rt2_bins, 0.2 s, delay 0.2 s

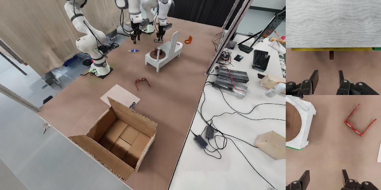R 322 -325 342, 0 0 -100, 2 -100 0, 63. L 362 108 170, 0 -1 -100, -26 -96 0, 40. Camera 853 -1111 864, -31 50 -81, 86 51 -2

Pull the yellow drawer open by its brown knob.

0 128 128 128 128 128 128 75 129 128 114 128 128 128 140
